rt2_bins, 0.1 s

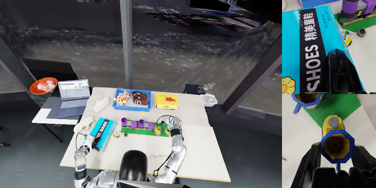R 393 -222 132, 22 2 -98, 79 -59 16, 40. L 254 291 132, 83 -35 -43, -39 -92 0, 0. Camera -85 -15 1019, 67 5 -74, 11 -99 3

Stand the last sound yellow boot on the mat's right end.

0 132 131 124 144 119 104 255 128 128 128 128 128 128 255
